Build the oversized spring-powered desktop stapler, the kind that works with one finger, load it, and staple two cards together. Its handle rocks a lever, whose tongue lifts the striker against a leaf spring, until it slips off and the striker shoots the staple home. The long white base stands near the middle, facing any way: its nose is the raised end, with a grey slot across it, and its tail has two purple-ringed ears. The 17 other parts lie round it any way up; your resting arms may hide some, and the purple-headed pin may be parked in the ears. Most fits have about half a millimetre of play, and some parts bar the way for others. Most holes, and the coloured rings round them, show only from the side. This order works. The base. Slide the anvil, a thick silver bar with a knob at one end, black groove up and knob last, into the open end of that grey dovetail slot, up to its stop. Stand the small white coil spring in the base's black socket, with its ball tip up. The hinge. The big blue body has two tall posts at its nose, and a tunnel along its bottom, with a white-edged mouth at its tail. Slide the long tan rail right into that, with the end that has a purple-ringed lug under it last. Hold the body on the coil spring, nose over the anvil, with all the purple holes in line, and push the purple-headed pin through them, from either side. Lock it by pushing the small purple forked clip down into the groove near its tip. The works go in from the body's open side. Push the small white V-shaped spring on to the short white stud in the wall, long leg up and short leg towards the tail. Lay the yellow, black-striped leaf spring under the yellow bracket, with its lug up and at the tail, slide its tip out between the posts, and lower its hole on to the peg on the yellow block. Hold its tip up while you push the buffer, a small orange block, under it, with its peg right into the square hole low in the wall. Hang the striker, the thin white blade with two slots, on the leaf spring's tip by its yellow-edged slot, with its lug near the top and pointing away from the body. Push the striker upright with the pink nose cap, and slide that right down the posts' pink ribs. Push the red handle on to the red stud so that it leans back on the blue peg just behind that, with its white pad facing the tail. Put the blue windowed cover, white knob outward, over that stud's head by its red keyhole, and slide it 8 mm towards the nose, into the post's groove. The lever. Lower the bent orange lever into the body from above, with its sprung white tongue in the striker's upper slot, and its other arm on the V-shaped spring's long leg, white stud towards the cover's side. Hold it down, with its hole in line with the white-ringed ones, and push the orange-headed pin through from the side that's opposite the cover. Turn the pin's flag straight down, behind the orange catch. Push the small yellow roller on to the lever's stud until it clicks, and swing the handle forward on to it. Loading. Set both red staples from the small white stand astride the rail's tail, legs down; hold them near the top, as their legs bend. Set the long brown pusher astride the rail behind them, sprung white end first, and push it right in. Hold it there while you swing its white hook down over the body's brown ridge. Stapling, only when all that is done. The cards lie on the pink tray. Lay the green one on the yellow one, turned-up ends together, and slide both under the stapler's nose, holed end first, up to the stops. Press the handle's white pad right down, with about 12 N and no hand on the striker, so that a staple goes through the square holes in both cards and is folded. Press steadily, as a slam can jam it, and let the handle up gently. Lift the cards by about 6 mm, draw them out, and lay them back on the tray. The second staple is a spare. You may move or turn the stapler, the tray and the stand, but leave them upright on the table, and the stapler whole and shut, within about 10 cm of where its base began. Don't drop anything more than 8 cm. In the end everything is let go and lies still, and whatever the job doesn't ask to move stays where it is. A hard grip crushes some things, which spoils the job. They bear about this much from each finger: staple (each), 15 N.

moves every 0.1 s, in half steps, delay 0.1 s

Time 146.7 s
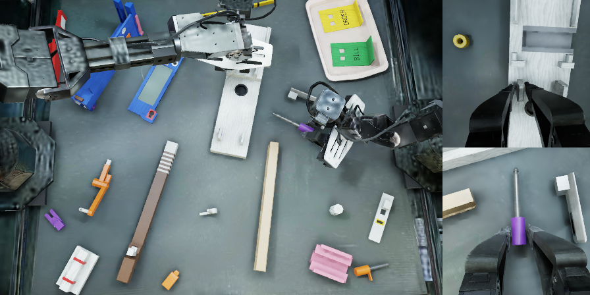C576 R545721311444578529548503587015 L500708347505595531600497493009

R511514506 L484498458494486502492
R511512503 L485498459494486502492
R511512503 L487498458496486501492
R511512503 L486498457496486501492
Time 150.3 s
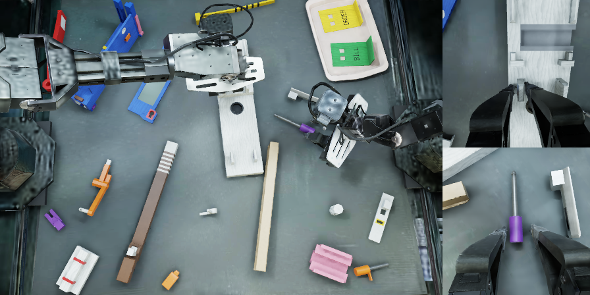C576 R548720312446579530549500587026 L496708333497596527598499517008

R509478492 L497502524503494500493
R509484492 L499502523
R506486492 L497504521
R505486490 L497500521
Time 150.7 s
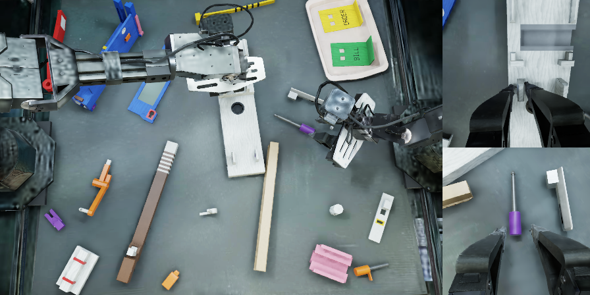C576 R550717311446579531550500587026 L496708333497596527598498518008

R506484492 L495502518
R503484492 L495502518
R502490493 L495502515
R500496494 L495500515
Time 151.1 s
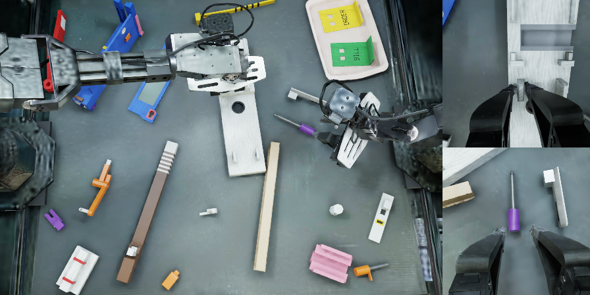C576 R552715311446579531550500587026 L496708334497596528598498519008

R496498493 L494502511
R495498494 L495502507
R496498496
R496498496 L499502496
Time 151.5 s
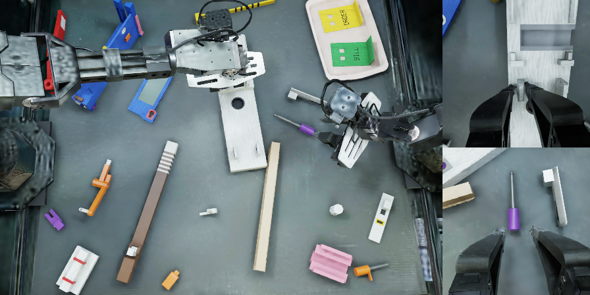C576 R552714311446579531550500587026 L496708336496596528598498520008

R496498496 L499500496
R496500496
R496498498
R496498498
L499500496
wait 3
R480482483494494508500 L500500497499500501514
R461464471491490516500 L500502497499500501514
